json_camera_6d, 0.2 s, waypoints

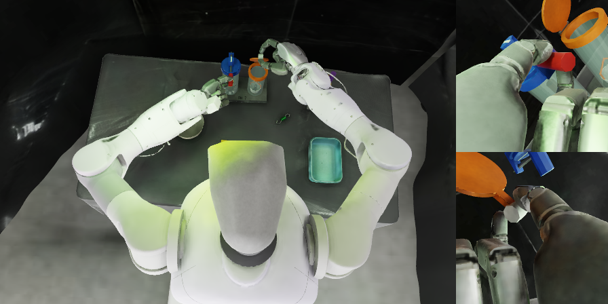R 113 -327 1192, -75 -10 65, -21 98 -8, 20, tips -45 -80 197, -43 -108 197, -25 -78 96, -5 -81 91, 14 -87 81. L 10 -251 1214, 84 -54 11, 6 29 95, 13, tips -42 83 193, -43 105 193, -26 76 99, -5 79 94, 13 84 83. Camera 1285, 1 -29 -96
{"right": {"position": [0.113, -0.327, 1.192], "rotation": [0.628, 0.196, 0.754, -0.206, 0.975, -0.082], "gripper": 0.020, "thumb": [-0.045, -0.080, 0.197], "index": [-0.043, -0.108, 0.197], "middle": [-0.025, -0.078, 0.096], "ring": [-0.005, -0.081, 0.091], "little": [0.014, -0.087, 0.081]}, "left": {"position": [0.010, -0.251, 1.214], "rotation": [0.545, 0.791, -0.278, 0.063, 0.292, 0.954], "gripper": 0.013, "thumb": [-0.042, 0.083, 0.193], "index": [-0.043, 0.105, 0.193], "middle": [-0.026, 0.076, 0.099], "ring": [-0.005, 0.079, 0.094], "little": [0.013, 0.084, 0.083]}}

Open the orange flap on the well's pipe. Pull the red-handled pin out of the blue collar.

{"right": {"position": [0.112, -0.365, 1.194], "rotation": [0.671, 0.265, 0.692, -0.212, 0.964, -0.163], "gripper": 0.019, "thumb": [-0.045, -0.080, 0.197], "index": [-0.043, -0.108, 0.197], "middle": [-0.025, -0.078, 0.096], "ring": [-0.005, -0.081, 0.091], "little": [0.014, -0.087, 0.081]}, "left": {"position": [0.009, -0.251, 1.214], "rotation": [0.549, 0.787, -0.280, 0.062, 0.296, 0.953], "gripper": 0.000, "thumb": [-0.043, 0.083, 0.193], "index": [-0.043, 0.106, 0.193], "middle": [-0.026, 0.076, 0.099], "ring": [-0.005, 0.079, 0.094], "little": [0.013, 0.084, 0.083]}}
